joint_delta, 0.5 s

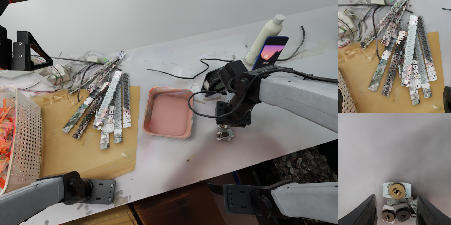R joints 20 95 55 -52 -1 26, 244 -186 34, -4 0 -100, -11 -99 0, 40. L joints 12 76 97 -85 5 11, 269 320 308, 46 0 -89, -1 -100 0, 98. Camera 56 -4 554, 39 4 -92, 5 -100 -2

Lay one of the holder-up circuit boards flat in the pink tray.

R499525484534497489501
